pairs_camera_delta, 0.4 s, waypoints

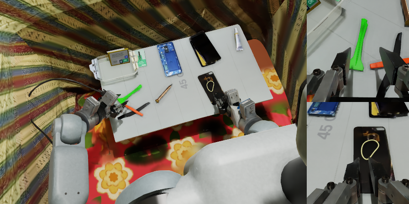R 253 -33 1062, -31 -48 82, 91 -40 12, 14. L -121 -13 1043, 46 -33 82, 78 60 -20, 40. Camera 1056, -1 -30 -96

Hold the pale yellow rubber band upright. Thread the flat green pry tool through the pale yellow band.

R: position x=-3 y=-2 z=+9 rotation rx=+0.1 ry=+0.0 rz=-0.1 grip=-1 | L: position x=+0 y=-6 z=+17 rotation rx=-0.7 ry=+0.7 rz=+5.0 grip=-1
